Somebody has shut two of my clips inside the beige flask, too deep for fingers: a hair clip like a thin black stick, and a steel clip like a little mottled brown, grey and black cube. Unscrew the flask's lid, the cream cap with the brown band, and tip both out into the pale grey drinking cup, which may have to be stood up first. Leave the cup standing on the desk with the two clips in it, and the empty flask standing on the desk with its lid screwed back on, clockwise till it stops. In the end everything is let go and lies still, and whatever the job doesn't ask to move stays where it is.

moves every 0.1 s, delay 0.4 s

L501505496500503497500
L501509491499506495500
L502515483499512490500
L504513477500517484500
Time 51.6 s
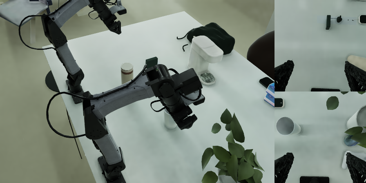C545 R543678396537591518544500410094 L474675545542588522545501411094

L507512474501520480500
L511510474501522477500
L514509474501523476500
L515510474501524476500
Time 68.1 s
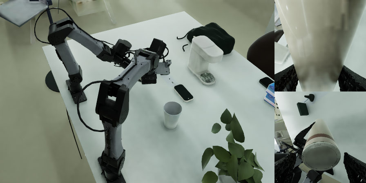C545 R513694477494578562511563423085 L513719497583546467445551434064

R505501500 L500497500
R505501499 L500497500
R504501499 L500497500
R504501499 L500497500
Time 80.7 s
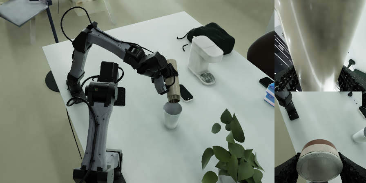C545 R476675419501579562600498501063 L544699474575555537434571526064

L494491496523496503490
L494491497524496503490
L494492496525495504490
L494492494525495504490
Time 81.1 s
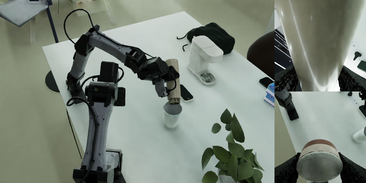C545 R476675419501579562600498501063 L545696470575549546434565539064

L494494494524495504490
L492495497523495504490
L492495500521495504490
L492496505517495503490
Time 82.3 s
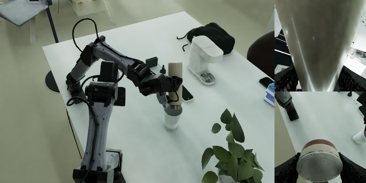C545 R476675419501578562600498500063 L546691459574530560433545559064

L493500508509496502490
L493500507509496502490
L493500507508496502490
L493500507508496502490
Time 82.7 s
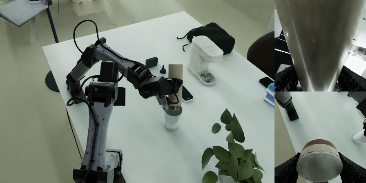C545 R476675419501578562600498500063 L545691458574528561433542561064

L493500507508496502490
L494501507508496502490
L494501507508496502490
L494501506507497501490
L495500505506497501490
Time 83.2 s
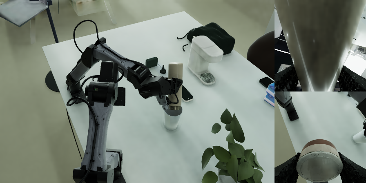C545 R476675419501578562600498500063 L545691458574528561433542561064

L495500505506497501490
L495500505506497501490
L495501505506497501490
L495501505506497501490
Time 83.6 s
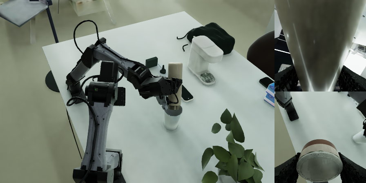C545 R476675419501578562600498500063 L545691459573527563432540561064

L495501504506497501490
L495501504505498501490
L495501504505498501490
L496501504505498501490
L496501504505498501490
L495501504505498501490
L495501504505498501490
L495501504505497501490
L496502504505497501490
L496495507502498500490
L496489511498498500490
L495484518491498499490
L495479522484498498490
L493483529477498497490
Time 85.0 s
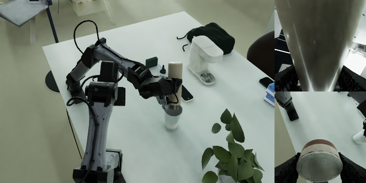C545 R476675419501578562600498500063 L545691459573527563432539562064

L491484534473497496490
L488485535470497495490
L487492532470498495490
L488501525470499496490
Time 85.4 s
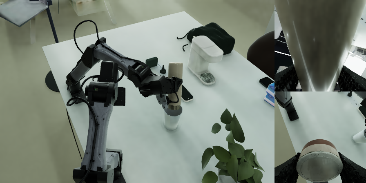C545 R476675419501578562600498500063 L546692460572534560431544558064

L492506520469500495490
L495506515467500494490
L497503513466500492490
L497500511465499491490
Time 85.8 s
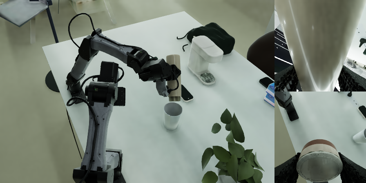C545 R476675419501578562600498500063 L543690471571548552430558542064

L497498509465499490490
L496498508464499489490
L494499507464500489490
L491499506464500488490
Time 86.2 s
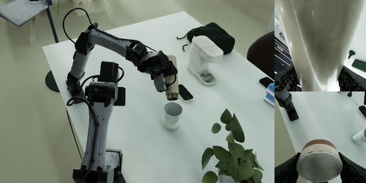C545 R476675419501578562600498500063 L542697478569561539429566524064

L490498504464500487490
L487497503464501486490
L486496502464501486490
L482496502464501485490
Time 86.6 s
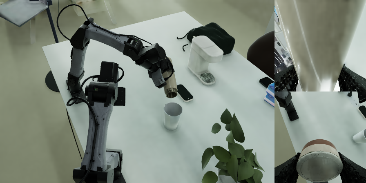C545 R476675419501578562600498500063 L539703484569568523429571501064

L481496500464502484490
L479496499464502484490
L479495499464503483490
L479494498464503482490
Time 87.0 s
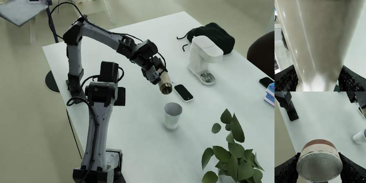C545 R476675419501578562600498500063 L532710490571570507432570478064

L479493498464504482490
R507501509 L479492497464504482490
R514502518 L479490497465505481490
R520504530 L488482492474506482490
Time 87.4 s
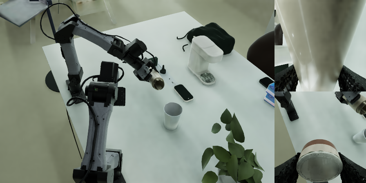C545 R476675419501578562600498500063 L521718495574567491437564456064

R519505539500494502490 L497474487482507484490
R517505542501492502490 L505467483489508485490
R517502542503491502490 L504470485492507486490
R516500542504491501490 L501475488494506489490
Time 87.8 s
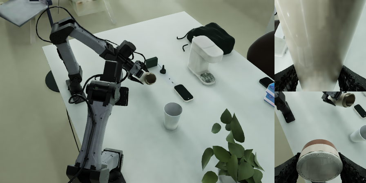C545 R482675421506579562600498493063 L512726500578558477443551435064

R517499540505492501490 L500477489495505490490
R518497541505493501490 L499479489495505491490
R519493542506493500490 L499479490495505491490
R519491542506494500490 L499480490495505491490
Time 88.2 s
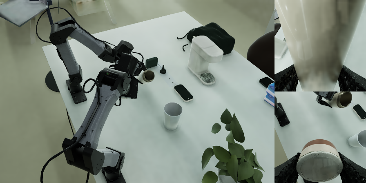C545 R490679434503581558600501494063 L514723499581553473445551434064

R521490543507494500490 L499480490495505491490
R522490542507494500490 L499480490495505491490
R521490541507495500490 L499480490495505491490
R521492542506495500490 L499481490495505491490
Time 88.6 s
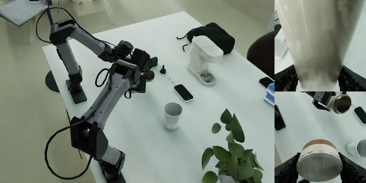C545 R498683445500582558600503497063 L514723499581552473445551434064

R520492541506495500490 L499483491496505492490
R519492539505495500490 L498487492496504494490
R513493530505495501490 L497489493497504495490
R508495526505495501490 L497490493497504495490
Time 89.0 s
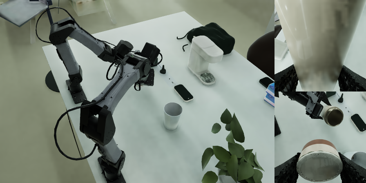C545 R506683456499581559600503498063 L514721498582550471445552434064

R505497522504496501490 L497490493497504495490
R504497522504496501490 L497490493497503495490
R503497520504496500490 L497490494497503495490
R500498517504496500490 L498490494497503495490
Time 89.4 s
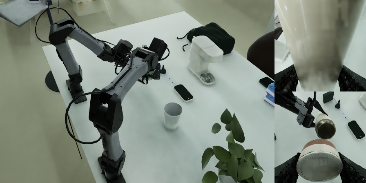C545 R512684465498580560600504499063 L514720498582549471446552434064

R498498516504496500490 L498490494497503495490
R497500515503496501490 L498490494497503495490
R497503515502496501490 L498490494497503495490
R496506515501497502490 L498490494497503495490
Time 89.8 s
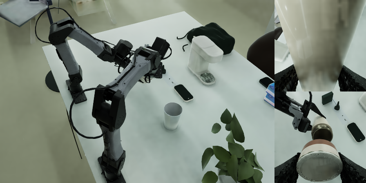C545 R514686468498579561600503499063 L514720498582549471446552434064

R495506514501497502490 L498490494497503495490
R494504512501497502490 L498491494498503496490
R493504509501497502490 L499493496498502497490
R494504508500497502490 L500496498
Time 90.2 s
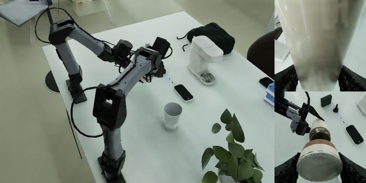C545 R516686470499578562600502499063 L514720498582548470446552434064

R493505507500497503490
R493505506500497503490
R493505507499497503490
R493506506499497503490
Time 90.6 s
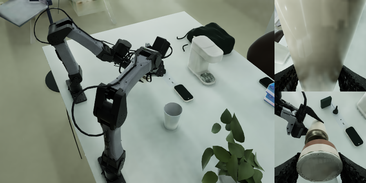C545 R516686472499578563600501499063 L514718496583545468446552434064

R493506506499497503490
R493505506500497503490
R493505506499497503490
R492505506499497503490
R492505506499497503490
R493505506499497503490
R493505506499497503490
R493505506499497503490
R493505506500497503490
R493505506500497503490
R493504505500497503490
R493503505500498502490
R493503505500498502490
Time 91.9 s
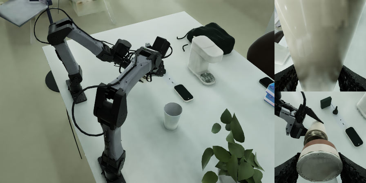C545 R516686472499578563600502500063 L513718496583545467446552434064

R494503505500498502490
R495503504
R496503504
R496503504
R496503504
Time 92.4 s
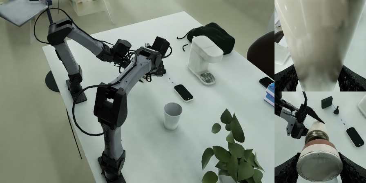C545 R515687472498578563600502500063 L513718496583545467446552434064

R495505505
R495506506
R495508507
R495511507
R496512507
R496512508
R497511509
R497511509
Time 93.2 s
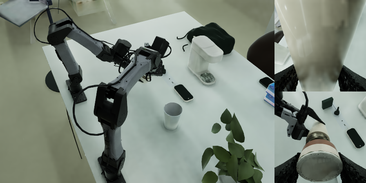C545 R515687474498577563600502501063 L513718496583545467446552434064

R497510507
R498510507
R499510508
R499511509
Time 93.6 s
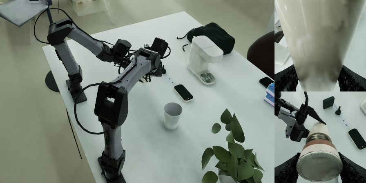C545 R514690475497577563600502502063 L513718496583545467446552434064

R499512509
R499509507
R499509507
R500509507
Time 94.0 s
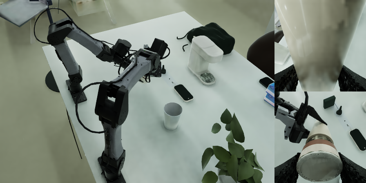C545 R514692477496578563600503502063 L513718496583545467446552434064

R499511508
R499512509
R499511508
R499512509
